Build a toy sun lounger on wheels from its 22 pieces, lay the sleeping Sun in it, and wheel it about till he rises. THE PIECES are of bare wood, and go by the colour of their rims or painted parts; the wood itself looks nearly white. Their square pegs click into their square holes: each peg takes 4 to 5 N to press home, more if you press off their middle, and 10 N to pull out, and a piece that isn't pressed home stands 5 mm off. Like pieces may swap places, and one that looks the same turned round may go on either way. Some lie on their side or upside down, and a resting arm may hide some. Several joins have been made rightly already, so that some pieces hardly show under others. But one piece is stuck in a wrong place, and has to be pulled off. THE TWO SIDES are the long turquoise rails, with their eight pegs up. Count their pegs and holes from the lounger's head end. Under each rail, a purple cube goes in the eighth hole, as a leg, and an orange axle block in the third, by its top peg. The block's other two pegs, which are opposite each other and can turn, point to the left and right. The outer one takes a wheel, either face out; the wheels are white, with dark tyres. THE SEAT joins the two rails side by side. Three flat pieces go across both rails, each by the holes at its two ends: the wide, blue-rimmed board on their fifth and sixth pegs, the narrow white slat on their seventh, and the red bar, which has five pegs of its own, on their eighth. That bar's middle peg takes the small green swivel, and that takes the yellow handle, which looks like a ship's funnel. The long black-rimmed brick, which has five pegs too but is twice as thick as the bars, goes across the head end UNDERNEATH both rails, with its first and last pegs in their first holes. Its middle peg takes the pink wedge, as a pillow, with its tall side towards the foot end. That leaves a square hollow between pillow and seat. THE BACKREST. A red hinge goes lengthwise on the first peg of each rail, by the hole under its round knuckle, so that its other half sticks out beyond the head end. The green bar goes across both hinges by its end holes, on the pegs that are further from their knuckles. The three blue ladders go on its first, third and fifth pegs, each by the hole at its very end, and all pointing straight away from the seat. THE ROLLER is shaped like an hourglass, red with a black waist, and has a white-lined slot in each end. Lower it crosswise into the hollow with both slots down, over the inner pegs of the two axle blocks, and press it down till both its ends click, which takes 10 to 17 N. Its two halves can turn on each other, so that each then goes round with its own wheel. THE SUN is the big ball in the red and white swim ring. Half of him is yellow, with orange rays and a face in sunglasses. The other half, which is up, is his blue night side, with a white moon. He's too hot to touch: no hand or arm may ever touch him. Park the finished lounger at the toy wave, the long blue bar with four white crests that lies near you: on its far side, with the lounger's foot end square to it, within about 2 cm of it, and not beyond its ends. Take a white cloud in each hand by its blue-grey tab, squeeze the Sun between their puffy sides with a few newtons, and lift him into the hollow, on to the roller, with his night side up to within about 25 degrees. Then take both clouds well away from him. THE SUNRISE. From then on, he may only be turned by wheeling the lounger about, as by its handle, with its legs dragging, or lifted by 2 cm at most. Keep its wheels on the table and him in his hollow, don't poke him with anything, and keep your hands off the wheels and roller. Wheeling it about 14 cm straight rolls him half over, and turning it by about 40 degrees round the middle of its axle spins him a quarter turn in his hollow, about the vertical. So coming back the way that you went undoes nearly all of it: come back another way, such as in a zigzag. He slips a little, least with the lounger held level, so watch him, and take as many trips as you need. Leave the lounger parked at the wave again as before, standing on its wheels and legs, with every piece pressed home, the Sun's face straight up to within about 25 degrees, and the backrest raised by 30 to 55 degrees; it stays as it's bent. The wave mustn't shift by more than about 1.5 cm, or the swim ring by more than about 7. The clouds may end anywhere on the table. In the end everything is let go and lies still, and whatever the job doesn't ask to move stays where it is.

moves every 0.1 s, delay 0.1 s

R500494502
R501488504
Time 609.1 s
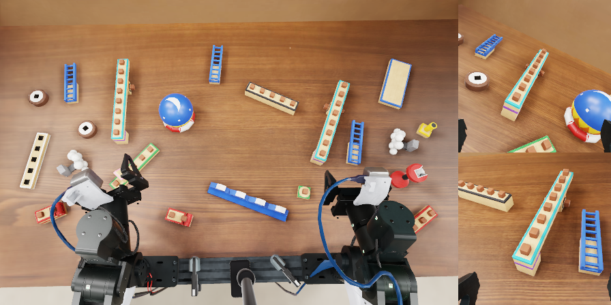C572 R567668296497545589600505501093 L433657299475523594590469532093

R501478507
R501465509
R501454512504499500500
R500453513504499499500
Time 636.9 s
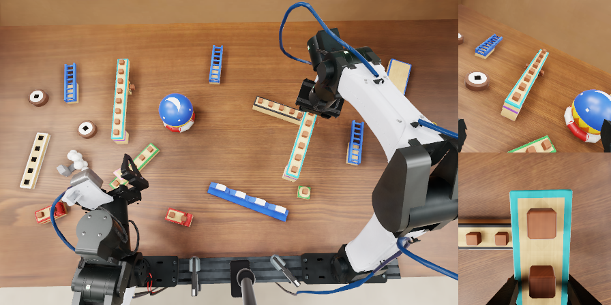C572 R553675339505599516593501464031 L433657299475523594590469532092

R493509486
R494510485
R494509486
R495507487
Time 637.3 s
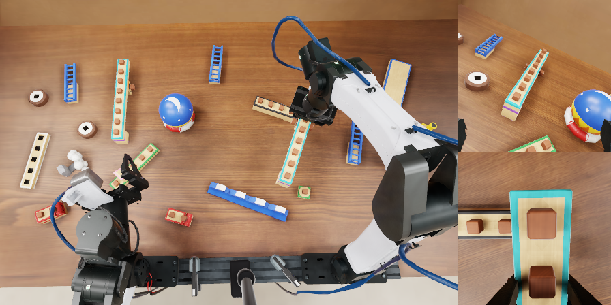C572 R550677336505599516593501464031 L433657299475523594590469532092

R497505490
R498505491
R499507492
R499509491
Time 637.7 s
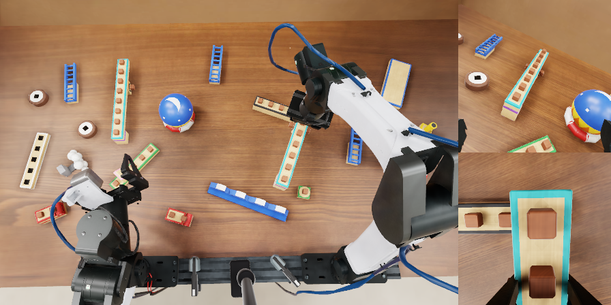C572 R548679334505599516593501463031 L433657299475523594590469532092

R499507491
R500505492
R500503493
R500502493
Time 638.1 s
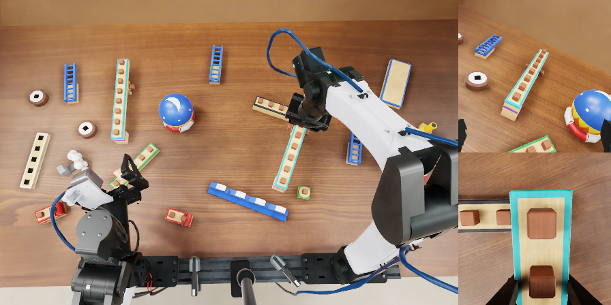C572 R548681334505599516593501463031 L433657299475523594590469532092

R500502493
R500501494
R501501495
R501500497
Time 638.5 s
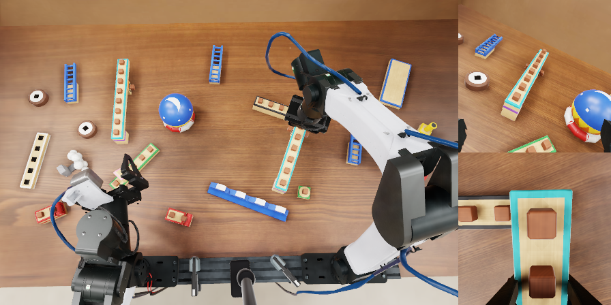C572 R548681333506598516593501463031 L433657299475523594590469532092

hold
hold
hold
hold
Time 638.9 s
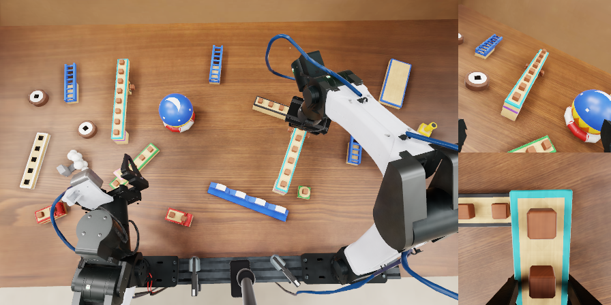C572 R548681332506598517593500464031 L433657299475523594590469532092

R501505501
R502509501499500501490
R502509500
R502511499
R500513499
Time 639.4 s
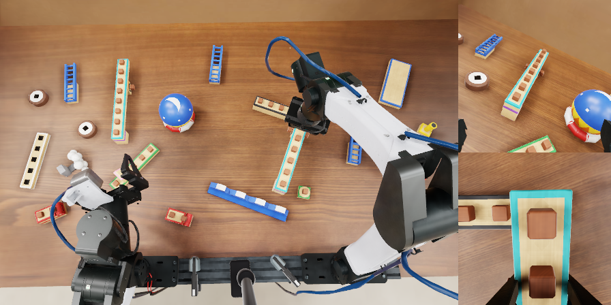C572 R548682333506598518593501464031 L433657299475523594590469532092

R500515498496500501490
R500514498496500501490
R500516498496500501490
R500519498495500501490
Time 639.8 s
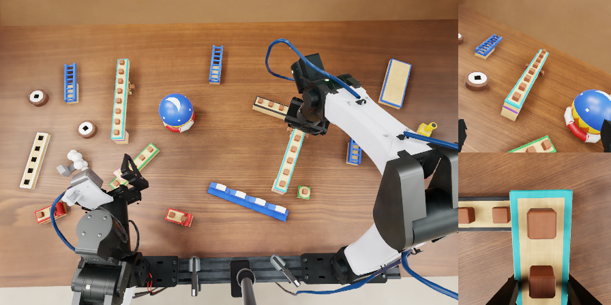C572 R548683333506598519593502464031 L433657299475523594590469532092

R500518496494500501490
R500517496495500501490
R500515497495500501490
R500514497495500501490
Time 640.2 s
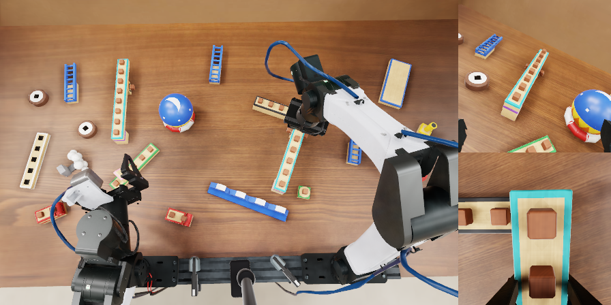C572 R548684333506598519593501464031 L433657299475523594590469532092

R500513497495500501490
R500513497495500501490
R500510498496500501490
R500505499
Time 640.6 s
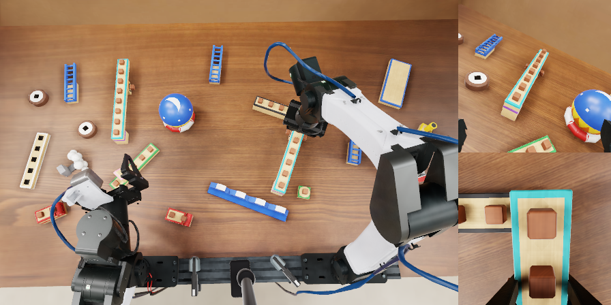C572 R548687332506599516593501464031 L433657299475523594590469532092

hold
hold
hold
hold
